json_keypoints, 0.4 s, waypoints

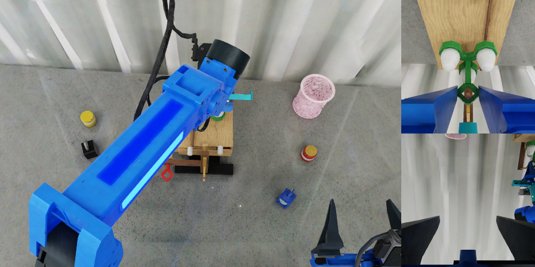R 253 -243 311, 100 -1 -9, 0 100 -4, 84. L 515 -12 205, 55 -2 -84, 3 100 0, 27. Camera 145 4 802, 42 0 -91, 1 -100 1
{"right": {"points": [133.2, -242.8, 321.9, 252.6, -295.3, 312.6, 252.8, -191.6, 308.8]}, "left": {"points": [449.4, -10.0, 305.0, 516.1, 11.4, 204.7, 514.7, -36.1, 204.9]}}

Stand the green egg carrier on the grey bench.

{"right": {"points": [133.3, -243.0, 321.9, 252.7, -295.4, 312.5, 252.8, -191.7, 308.7]}, "left": {"points": [369.5, 128.1, 320.8, 436.9, 136.3, 221.3, 436.4, 116.3, 221.4]}}
